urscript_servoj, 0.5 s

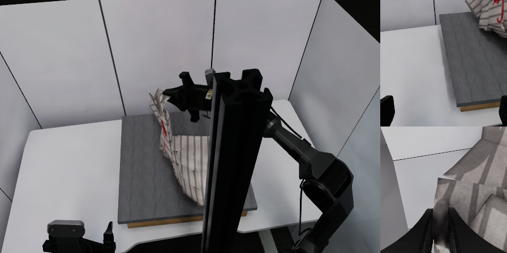R joints 36 94 -97 29 31 65, 380 22 454, 61 73 -30, -27 -17 -95, 12. L joints 1 0 -30 -11 62 12, 111 269 285, 87 -16 -46, -19 -98 -2, 99. Camera -258 74 1049, 65 -11 -75, -17 -99 0
servoj([0.6284, 1.6359, -1.7014, 0.5112, 0.5452, 1.1304]) # right
rq_move(225) # right
servoj([0.0103, 0.0001, -0.5318, -0.1990, 1.0736, 0.2119]) # left
rq_move(0) # left

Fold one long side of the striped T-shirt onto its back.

servoj([0.6538, 1.6501, -1.6825, 0.4744, 0.5224, 1.1318]) # right
rq_move(255) # right
